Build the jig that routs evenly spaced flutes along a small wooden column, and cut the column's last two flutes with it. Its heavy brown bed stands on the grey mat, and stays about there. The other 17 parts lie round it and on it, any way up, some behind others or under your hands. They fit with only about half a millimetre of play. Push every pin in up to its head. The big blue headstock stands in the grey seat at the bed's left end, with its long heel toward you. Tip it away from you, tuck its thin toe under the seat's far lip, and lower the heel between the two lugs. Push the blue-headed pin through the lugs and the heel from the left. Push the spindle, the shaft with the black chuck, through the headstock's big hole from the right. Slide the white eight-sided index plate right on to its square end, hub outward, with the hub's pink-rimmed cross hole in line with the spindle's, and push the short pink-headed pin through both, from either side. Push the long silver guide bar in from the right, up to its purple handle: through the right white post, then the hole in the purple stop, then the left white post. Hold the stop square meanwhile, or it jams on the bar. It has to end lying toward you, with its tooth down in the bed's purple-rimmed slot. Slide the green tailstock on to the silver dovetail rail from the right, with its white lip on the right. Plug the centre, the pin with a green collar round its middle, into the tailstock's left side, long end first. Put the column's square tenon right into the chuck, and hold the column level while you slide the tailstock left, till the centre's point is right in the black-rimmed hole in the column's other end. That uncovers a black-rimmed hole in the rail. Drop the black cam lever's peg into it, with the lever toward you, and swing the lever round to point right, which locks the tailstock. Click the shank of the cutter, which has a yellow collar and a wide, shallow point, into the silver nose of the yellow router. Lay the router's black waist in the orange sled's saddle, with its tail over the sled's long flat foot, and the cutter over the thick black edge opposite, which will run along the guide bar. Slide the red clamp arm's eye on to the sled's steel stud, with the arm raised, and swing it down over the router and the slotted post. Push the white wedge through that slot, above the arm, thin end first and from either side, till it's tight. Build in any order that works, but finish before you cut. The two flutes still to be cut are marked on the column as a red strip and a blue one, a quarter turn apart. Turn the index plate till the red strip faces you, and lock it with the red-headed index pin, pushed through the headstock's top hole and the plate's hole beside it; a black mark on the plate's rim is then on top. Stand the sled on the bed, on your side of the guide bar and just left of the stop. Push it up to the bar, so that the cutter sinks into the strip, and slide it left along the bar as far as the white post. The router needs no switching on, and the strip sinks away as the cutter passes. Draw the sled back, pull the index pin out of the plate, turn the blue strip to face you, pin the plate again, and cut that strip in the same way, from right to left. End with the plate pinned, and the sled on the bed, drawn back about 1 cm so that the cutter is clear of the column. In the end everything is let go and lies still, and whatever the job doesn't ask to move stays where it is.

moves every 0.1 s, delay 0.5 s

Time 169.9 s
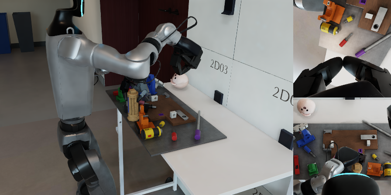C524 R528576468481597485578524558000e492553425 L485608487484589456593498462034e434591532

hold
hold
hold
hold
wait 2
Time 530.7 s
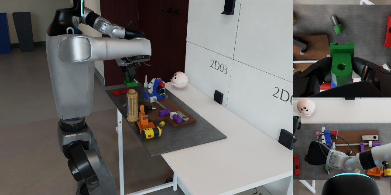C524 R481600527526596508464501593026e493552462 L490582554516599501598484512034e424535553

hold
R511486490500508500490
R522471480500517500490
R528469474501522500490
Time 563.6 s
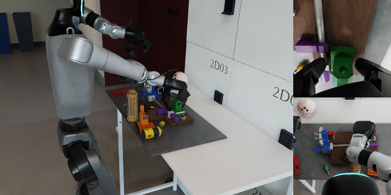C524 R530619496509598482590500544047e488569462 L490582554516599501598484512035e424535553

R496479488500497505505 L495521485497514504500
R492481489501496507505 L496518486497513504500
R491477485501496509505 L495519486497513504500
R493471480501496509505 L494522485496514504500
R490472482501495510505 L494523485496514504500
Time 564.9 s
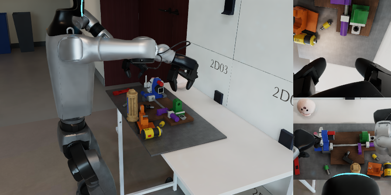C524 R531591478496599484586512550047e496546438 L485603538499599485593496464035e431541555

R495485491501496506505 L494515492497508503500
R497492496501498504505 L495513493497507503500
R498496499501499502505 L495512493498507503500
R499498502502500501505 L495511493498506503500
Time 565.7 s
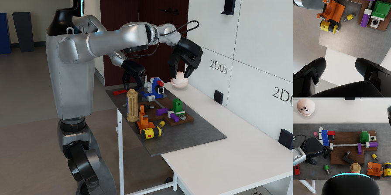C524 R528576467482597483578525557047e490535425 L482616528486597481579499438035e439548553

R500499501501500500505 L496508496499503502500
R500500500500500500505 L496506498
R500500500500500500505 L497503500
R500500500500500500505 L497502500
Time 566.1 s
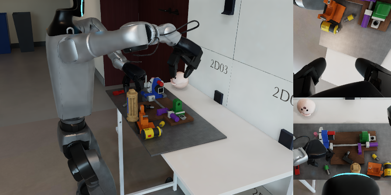C524 R528576468482597483578525557047e490535425 L482618526483597480575500434035e442550553

R500500500500500500505 L497502500
R500500500500500500505 L497502500
R500500500500500500505 L497502500
R500500500500500500505 L498501500
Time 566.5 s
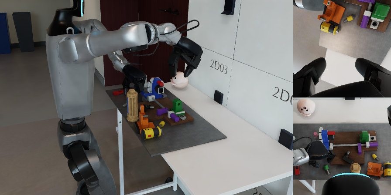C524 R528576468482597484578524558047e490535425 L481620525482596481572500431035e443552552

R500500500500500500505
R500500500500500500505
R500500500500500500505
R500500500500500500505
R500500500500500500505 L499505499
R500500500500500500505 L498510498
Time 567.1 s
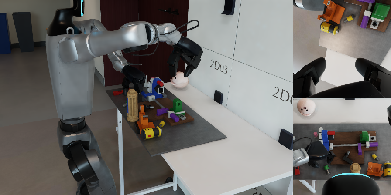C524 R528576468482597484578524558047e490535425 L481621525481596481572500431035e443552552

R500500500500500500505 L498511498
R500500500500500500505 L499509500500500500500
R500500500500500500505 L499508501
R500500500500500500505 L499507501
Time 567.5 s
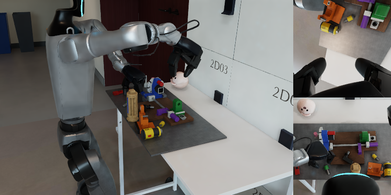C524 R528576468482597484578524558047e490535425 L480621525481596480572500431035e443552552

R500500500500500500505 L498507500
R500500500500500500505 L498508500
R500500500500500500505 L498508500
R500500500500500500505 L499505501502501500495
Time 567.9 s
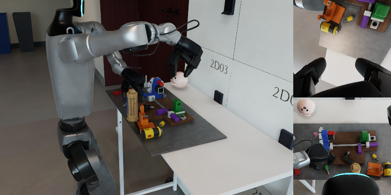C524 R528576468482597484578524558047e490535425 L479624524480596478573500432035e444554551

R500500500500500500505 L500502502502500500495
R500500500500500500505 L499501501
R500500500500500500505
R500500500500500500505
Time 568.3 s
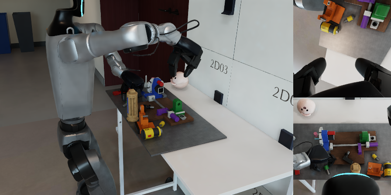C524 R528576468482597484578524558047e490535425 L479626524480595478573500432035e444556551

R500500500500500500505
R500500500500500500505 L500500501500501500467
R500500500500500500505 L500500501500501500467
R500500500500500500505 L500500501500501500478
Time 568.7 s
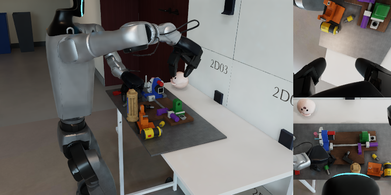C524 R528576468482597484578524558047e490535425 L479627524480596479573500432034e444557551

R500500500500500500505 L500500500500500499484
R500500500500500500505 L501500500500500499484
R500500500500500500505 L501500500500500499484
R500500500500500500505
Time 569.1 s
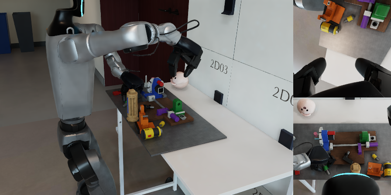C524 R528576468482597484578524558047e490535425 L479627524480596479573501432022e444557551

R500500500500500500505
R500500500500500500505
R500500500500500500505
R500500500500500500505 L500489500
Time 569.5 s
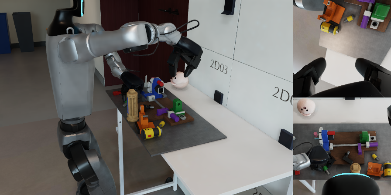C524 R528576468482597484578524558047e490535425 L479627524480596480573500431019e444556551

R500500500500500500505 L500479500
R500500500500500500505 L508467496499494501490
R500500500500500500505 L515462491498488501490
R500500500500500500505 L523459487496482501490
R500500500500500500505 L528458486496479501490
R500500500500500500505 L529466486496478501490
R500500500500500500505 L530472487496477501490
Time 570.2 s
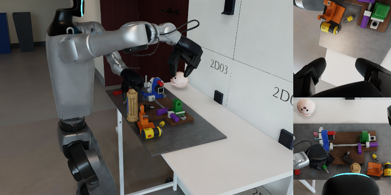C524 R528576468482597484578524558047e490535425 L479623525481596480573500432019e443553552

R500500500500500500505 L520484491497484500490
R500500500500500500505 L511490495499492500490
R500500500500500500505 L504494498
R500500500500500500505 L504495498
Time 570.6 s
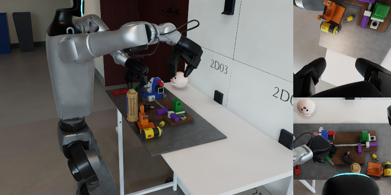C524 R528576468482597484578524558047e490535425 L487610521485595474585499448019e442546552

R500500500500500500505 L503495497
R500500500500500500505 L504495498
R500500500500500500505 L503496498
R500500500500500500505 L502498499
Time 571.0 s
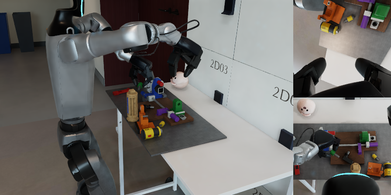C524 R528576468482597484578524558047e490535425 L492606519488595470593500464019e444545551

R500500500500500500505
R500500500500500500505
R500500500500500500505
R500500500500500500505 L510499496499493500490
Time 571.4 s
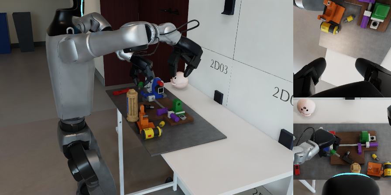C524 R528576468482597484578524558047e490535425 L493605519489595470593499463019e444544551

R500500500500500500505 L520498492498485500490
R500500500500500500505 L528498491497478500490
R500500500500500500505 L530499493498476500490
R500500500500500500505 L530500494498475500490
R500500500500500500505 L530501495498475500490
R500500500500500500505 L530501496498475500490
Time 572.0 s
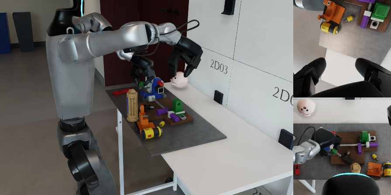C524 R528576468482597484578524558047e490535425 L495604517490594468594499466019e446545550

R500500500500500500505 L530501496498475500490
R500500500500500500505 L530500496498475500490
R500500500500500500505 L528500497498476501490
R500500500500500500505 L520500502499482500490
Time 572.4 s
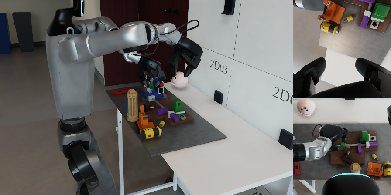C524 R528576468482597484578524558047e490535425 L505604512498593463600498490019e455548545

R500500500500500500505 L517502502499485500490
R500500500500500500505 L515503503500486500490
R500500500500500500505 L515503499500488500490
R500500500500500500505 L511502503500490500490
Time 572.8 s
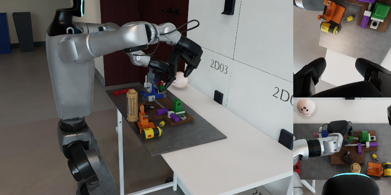C524 R528576468482597484578524558047e490535425 L515604507508592461599499517019e462553537

R500500500500500500505 L506505505501493500490
R500500500500500500505 L503507505501496500490
R500500500500500500505 L501510504
R500500500500500500505 L501510504
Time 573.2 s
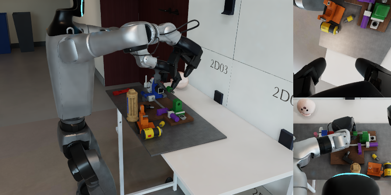C524 R528576468482597484578524558047e490535425 L521605505514591461594500533019e466555530

R500500500500500500505 L501510503
R500500500500500500505 L501508504
R500500500500500500505 L500506504
R500500500500500500505 L500504504
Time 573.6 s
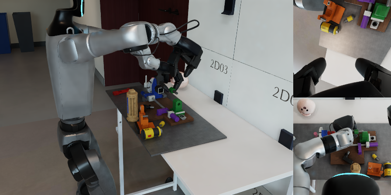C524 R528576468482597484578524558047e490535425 L523606505516590461591501540019e468557527

R500500500500500500505 L500503503
R500500500500500500505 L500502503
R500500500500500500505 L500502503
R500500500500500500505 L500502503
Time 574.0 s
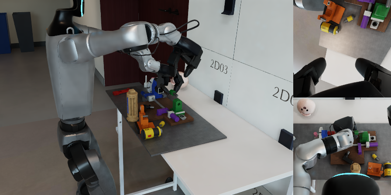C524 R528576468482597484578524558047e490535425 L524608505517590461591501541019e468559526

R500500500500500500505 L500502503
R500500500500500500505 L500501502
R500500500500500500505 L500501501
R500500500500500500505
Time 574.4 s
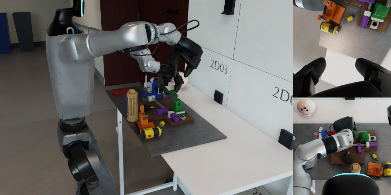C524 R528576468482597484578524558047e490535425 L524608505517590461591501541019e468559526

R500500500500500500505
R500500500500500500505
R500500500500500500505
R500500500500500500505 L499501501500506501490
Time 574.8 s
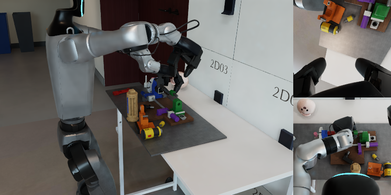C524 R528576468482597484578524558047e490535425 L524609506517591462591500540019e468559527

R500500500500500500505 L499502503500512502490
R500500500500500500505 L499502504500515501490
R500500500500500500505 L500501502500515500490
R500500500500500500505 L500503500499510499490
R500500500500500500505 L501504498499505499490
R500500500500500500505 L501504498
R500500500500500500505 L500506500499500499490
R500500500500500500505 L501507501
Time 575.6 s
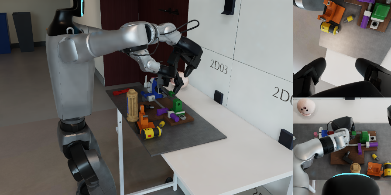C524 R528576468482597484578524558047e490535425 L523611508510591460595502530019e467558529

R500500500500500500505 L501507500498500498490
R500500500500500500505 L502503500
R500500500500500500505
R500500500500500500505 L502498502
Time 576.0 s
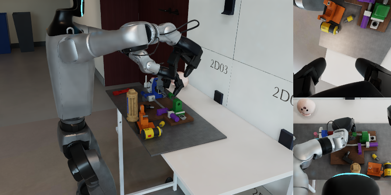C524 R528576468482597484578524558047e490535425 L523612507508591458597502523019e466559529

R500500500500500500505 L501499501
R500500500500500500505 L501499501
R500500500500500500505 L501499501
R500500500500500500505
